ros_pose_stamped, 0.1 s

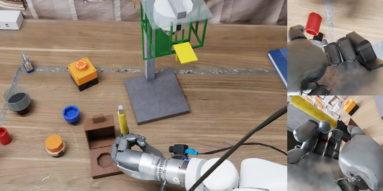R 432 83 129, 92 35 -18, 34 -94 -6, 18, tips -44 -146 236, -46 -177 238, -11 -127 172, 11 -127 167, 23 -134 139. L 458 485 60, 28 -41 -87, 83 56 -1, 54, tips -79 133 221, -79 202 222, -32 148 127, -13 150 125, 2 166 111. Camera -5 -6 892, 60 6 -80, 7 -100 -2
right_pose: {position: {x: 0.4324, y: 0.0826, z: 0.1292}, orientation: {x: -0.758, y: -0.116, z: -0.628, w: 0.134}}
right_gripper: {position: 0.0175}
right_thumb: {thumb_x: -0.0442, thumb_y: -0.1465, thumb_z: 0.2363}
right_index: {index_x: -0.0460, index_y: -0.1768, index_z: 0.2377}
right_middle: {middle_x: -0.0108, middle_y: -0.1274, middle_z: 0.1724}
right_ring: {ring_x: 0.0107, ring_y: -0.1266, ring_z: 0.1666}
right_little: {little_x: 0.0228, little_y: -0.1341, little_z: 0.1395}
left_pose: {position: {x: 0.4584, y: 0.4851, z: 0.0605}, orientation: {x: 0.450, y: 0.855, z: -0.123, w: 0.227}}
left_gripper: {position: 0.0543}
left_thumb: {thumb_x: -0.0788, thumb_y: 0.1334, thumb_z: 0.2208}
left_index: {index_x: -0.0789, index_y: 0.2018, index_z: 0.2215}
left_middle: {middle_x: -0.0322, middle_y: 0.1484, middle_z: 0.1275}
left_ring: {ring_x: -0.0128, ring_y: 0.1504, ring_z: 0.1250}
left_little: {little_x: 0.0019, little_y: 0.1659, little_z: 0.1114}

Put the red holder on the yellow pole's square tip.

right_pose: {position: {x: 0.4325, y: 0.0826, z: 0.1293}, orientation: {x: -0.758, y: -0.115, z: -0.628, w: 0.134}}
right_gripper: {position: 0.0000}
right_thumb: {thumb_x: -0.0447, thumb_y: -0.1456, thumb_z: 0.2367}
right_index: {index_x: -0.0459, index_y: -0.1765, index_z: 0.2376}
right_middle: {middle_x: -0.0108, middle_y: -0.1274, middle_z: 0.1725}
right_ring: {ring_x: 0.0107, ring_y: -0.1266, ring_z: 0.1667}
left_pose: {position: {x: 0.4654, y: 0.4810, z: 0.0532}, orientation: {x: 0.484, y: 0.836, z: -0.127, w: 0.227}}
left_gripper: {position: 0.0542}
left_middle: {middle_x: -0.0322, middle_y: 0.1484, middle_z: 0.1276}
left_ring: {ring_x: -0.0128, ring_y: 0.1504, ring_z: 0.1251}
